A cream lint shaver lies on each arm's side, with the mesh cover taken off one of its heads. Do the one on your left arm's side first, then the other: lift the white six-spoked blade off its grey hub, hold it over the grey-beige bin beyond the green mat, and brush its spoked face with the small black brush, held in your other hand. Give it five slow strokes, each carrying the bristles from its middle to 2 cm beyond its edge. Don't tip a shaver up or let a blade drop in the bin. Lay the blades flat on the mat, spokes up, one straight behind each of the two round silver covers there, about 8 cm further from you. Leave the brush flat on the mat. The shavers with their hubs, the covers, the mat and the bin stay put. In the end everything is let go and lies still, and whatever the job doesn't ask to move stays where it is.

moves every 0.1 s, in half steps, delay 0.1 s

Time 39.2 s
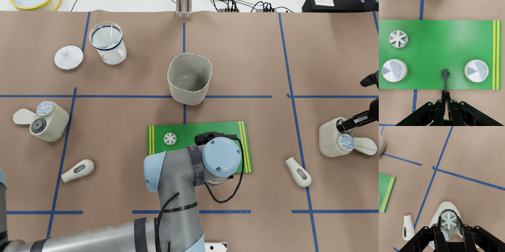C570 R625679317481598502592517536043 L517696278500600500600500507004

R504482499 L500470500
R506472500 L500454500
R500454503500502503490 L499432504500500497496
R492438506 L496416510500500494496
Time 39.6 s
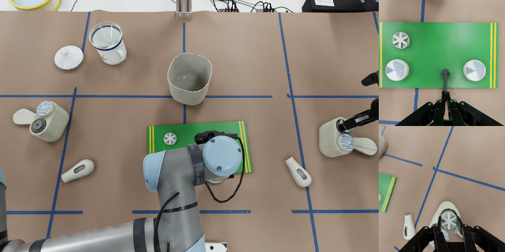C570 R625677317481598502592517536043 L517692278500600500600500507004

R465428516497506508490 L492410523500500489496
R438422526496508513490 L486408534500500483496
R393426540493512521490 L480414551500500475496
R356434554492514525490 L473420564501500467496
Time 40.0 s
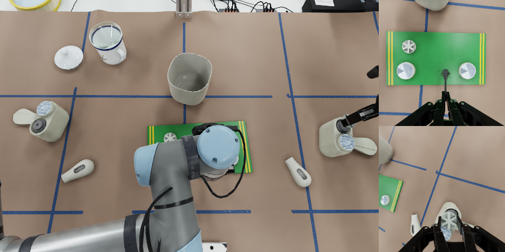C570 R620669319478597501592521533043 L516681281505600500600495507004

R326442562490516530490 L471424575501500462496
R308450569489518531490 L468428581500500458496
R297454572489518534490 L466430585500500458496
R290458573487518535490 L466432588498500456496
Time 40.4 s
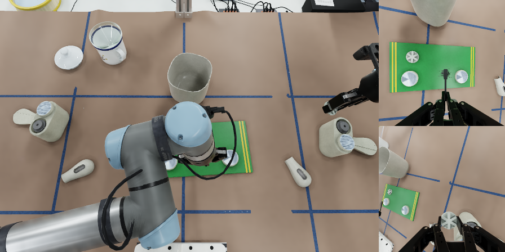C570 R599662327466594500591533526043 L513672290521598500598479507004

R287460573487518535490 L466432588498500456496
R285460574487520535490 L466432588500498455496
R284460573487520535490 L465432589500498455496
R284460573487520535490 L465432589500498455496
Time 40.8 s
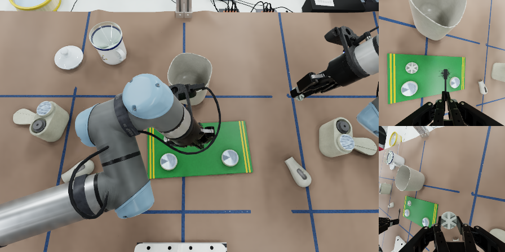C570 R574657336452588499587547517043 L509664300539592499592462508004

R284458573487518535490 L464434588500500455496
R284458573487518535490 L462434589498500456496
R290464570489516534490 L464436588500500458496
R292468567490516530490 L466438588500500460496
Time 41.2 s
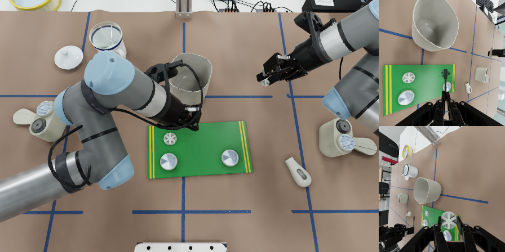C570 R548653345440580499580560507043 L505656311555583499583445508004

R302480563492514525490 L475448585500500466496
R309490559494510520490 L483456585498500470496
R322502552496508513490 L495468582500500477496
R329510547497504508490 L507476581500500483496
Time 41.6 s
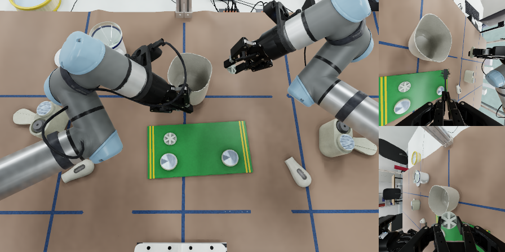C570 R525650353432573500573568501043 L502650321566575499575434509004

R349516542 L517484576500500492496
R363518536 L524492575
R391516527 L526494568
R414514522 L524496561
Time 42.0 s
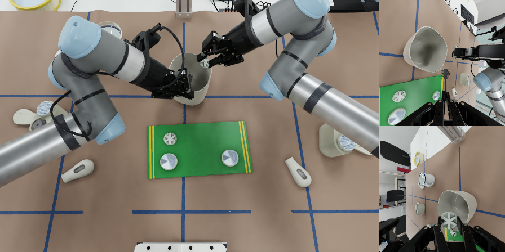C570 R507652358431572500572569500043 L504649330569572499572431509004

R442510513 L519498547
R463506509 L516498535
R479504504 L511498523
R490502501 L507498513
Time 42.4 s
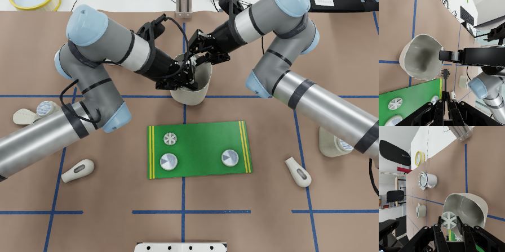C570 R501654360431572500572569500043 L506648336569572499572431509004

R494500500 L504498507
R496500499 L504498504
L503500503
hold
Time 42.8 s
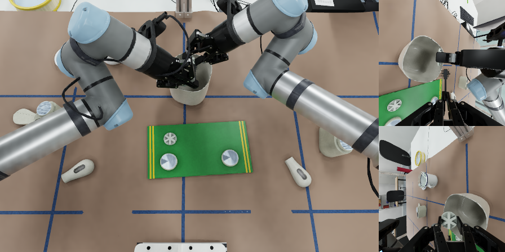C570 R500654360431572500572569500043 L506648337569572499572431509004

hold
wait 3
L499500510
L496502521
L494504534
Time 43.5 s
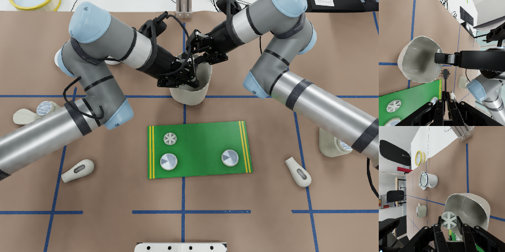C570 R500654359431572500572569500043 L507648337569572499572431509004

L493504544
L490508547
L486512548
L486514537
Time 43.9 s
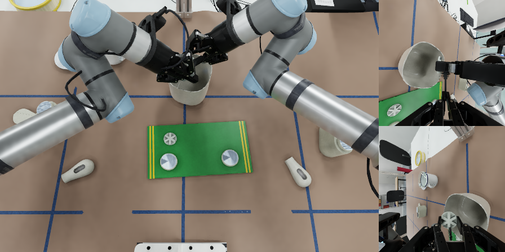C570 R500654359431572500572569500043 L506649342569572499572431509004

L489512526
L492508514
L496506507
L496504504
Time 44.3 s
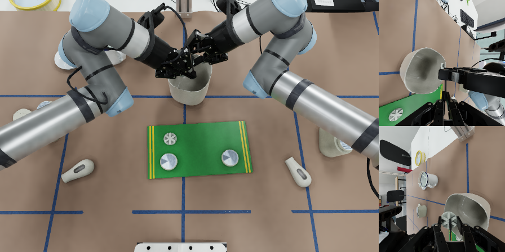C570 R500654359431572500572569500043 L505650345569572499572431508004

L496504501
L496504501
L496504501
L496504501
L497504500
L496502493
L497502486
L497502477
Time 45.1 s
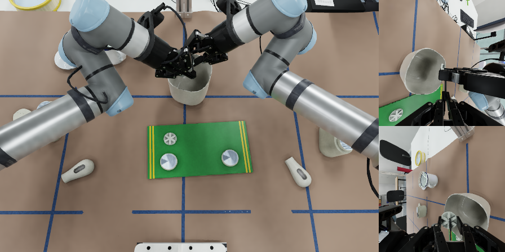C570 R500654359431572500572569500043 L504650345569572499572431508004

L498504470
L500506463
L500506460
L500506460
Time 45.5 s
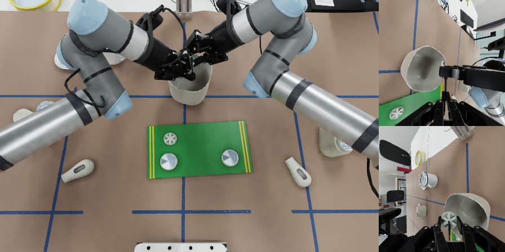C570 R500654359431572500572569500043 L504650343569572500572431508004

L500506460
L500506460
L500504460
L500504460
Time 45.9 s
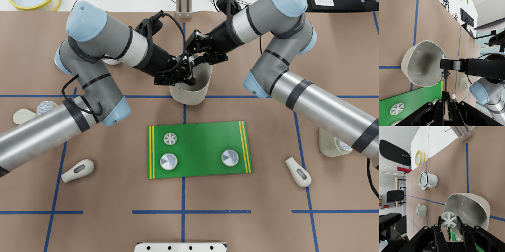C570 R500654359431572500572569500043 L504650339569572500572431508004

L500504460
L503502460
L503500463
L506498477
